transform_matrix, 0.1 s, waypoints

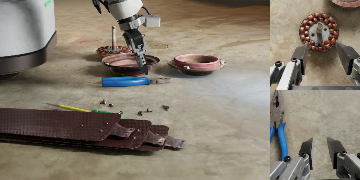R 334 -314 69, 30 6 -95, 19 -98 0, 23. L 227 148 181, 31 -30 -90, -71 -71 0, 45. Camera 228 -1454 363, 7 95 -29, 100 -7 0
right matrix: 0.934 0.189 0.304 0.334 0.179 -0.982 0.059 -0.314 0.310 0.000 -0.951 0.069; gripper: 0.023
left matrix: 0.640 -0.705 0.306 0.227 -0.637 -0.709 -0.302 0.148 0.430 -0.001 -0.903 0.181; gripper: 0.045

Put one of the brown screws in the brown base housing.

right matrix: 0.961 0.172 0.217 0.336 0.166 -0.985 0.045 -0.355 0.222 -0.007 -0.975 0.058; gripper: 0.024
left matrix: 0.641 -0.705 0.304 0.217 -0.641 -0.709 -0.294 0.157 0.423 -0.006 -0.906 0.196; gripper: 0.046
